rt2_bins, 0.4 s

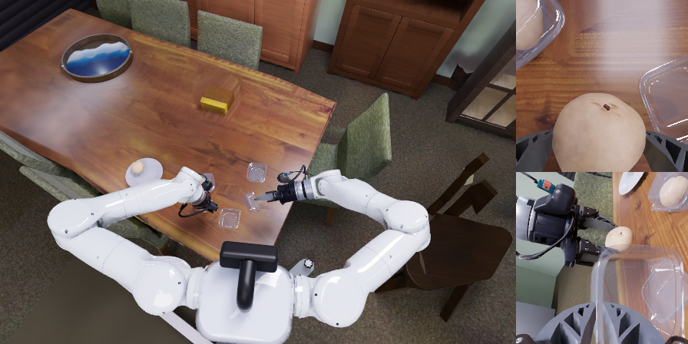R 368 5 200, -14 94 -32, 47 -22 -86, 3. L 366 218 107, 20 -7 -98, -41 -91 -2, 54. Camera -101 -21 1208, 51 3 -86, 8 -100 1

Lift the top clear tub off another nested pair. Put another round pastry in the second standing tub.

0 144 99 149 187 209 106 255 97 81 130 127 135 70 88
